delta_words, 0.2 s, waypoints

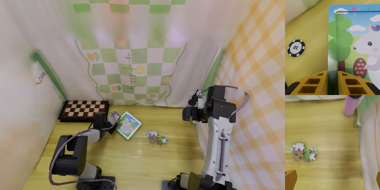R 274 575 370, 1 89 46, 100 2 -8, 94. L -181 827 481, 36 66 66, 78 18 -60, 10. Camera 881, 1 75 67, 100 -1 0

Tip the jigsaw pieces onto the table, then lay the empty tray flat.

R right 0 L down 8 away 9 tipnear 4 ccw 3 tipright 5 close 10
